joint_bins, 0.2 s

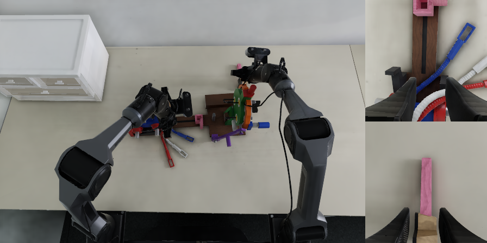R joints 8 131 -98 18 30 -5, 555 -189 64, 50 21 -84, 4 -97 -23, 28. L joints -30 107 -78 -3 53 58, 349 84 126, 18 -15 -97, -98 -10 -16, 27. Camera -11 4 989, 37 5 -93, 2 -100 -4

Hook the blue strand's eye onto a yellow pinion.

128 128 128 128 128 128 74 127 136 128 124 127 156 73
